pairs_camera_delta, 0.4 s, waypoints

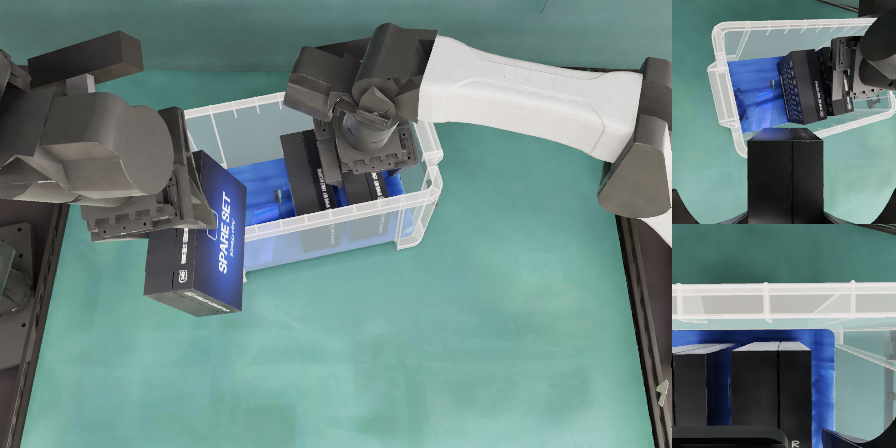R 39 -63 802, -6 9 99, 98 -20 8, 66. L -147 3 572, 32 2 95, 94 -16 -32, 50. Camera 806, 0 -38 -93

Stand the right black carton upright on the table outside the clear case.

R: position x=-5 y=-6 z=+0 rotation rx=+1.5 ry=-2.9 rz=+1.2 grip=-7 | L: position x=+20 y=+110 z=+8 rotation rx=+0.5 ry=-2.2 rz=+3.3 grip=-11
